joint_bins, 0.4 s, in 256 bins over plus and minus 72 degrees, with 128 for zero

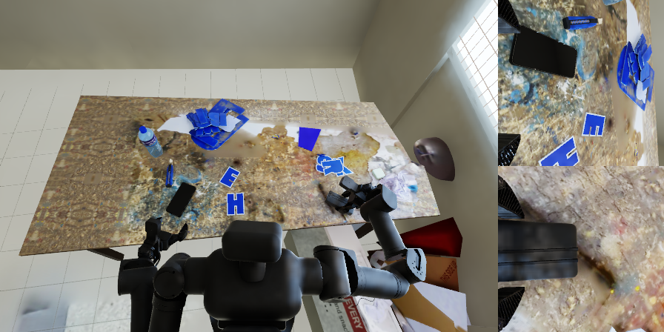R joints 3 -62 4 -98 0 33 66, 390 -444 18, 17 29 -94, 86 -51 0, 77. L joints 59 10 47 -159 29 47 -29, 255 340 154, 76 -20 -61, -24 -97 2, 105. Camera -82 0 1311, 47 1 -88, 1 -100 -1

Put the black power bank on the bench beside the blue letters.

129 128 128 128 128 128 128 51 128 128 128 128 128 128 128 255
